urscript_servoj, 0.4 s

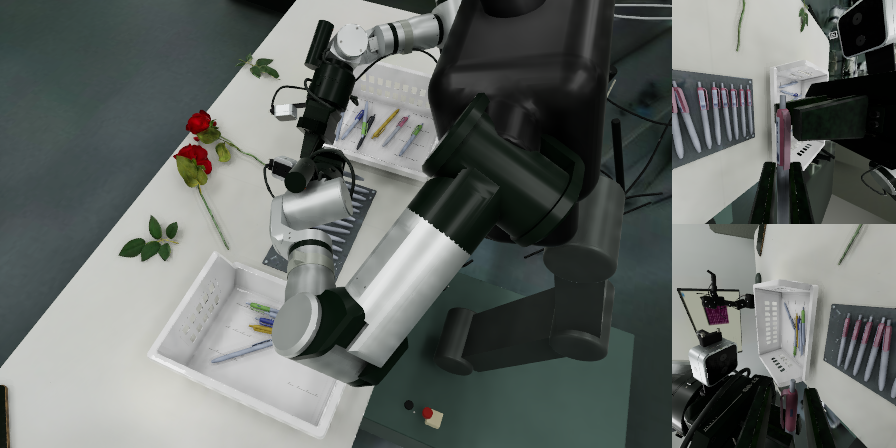R joints -38 -40 29 -99 -90 56 -62, 325 -5 237, 2 85 -52, -2 -52 -85, 26. L joints -41 59 -54 -120 66 27 32, 272 9 232, 17 -80 -58, -2 -59 81, 10. Camera 38 609 1007, 19 -52 -84, -94 -35 0
servoj([-0.6580, -0.7015, 0.5140, -1.7215, -1.5776, 0.9846, -1.0890]) # right
rq_move(176) # right
servoj([-0.7078, 1.0243, -0.9457, -2.0906, 1.1579, 0.4779, 0.5617]) # left
rq_move(227) # left

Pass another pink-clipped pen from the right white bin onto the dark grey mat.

servoj([-0.6466, -0.7192, 0.5016, -1.7381, -1.5893, 0.9883, -1.0908]) # right
rq_move(204) # right
rq_move(255) # left
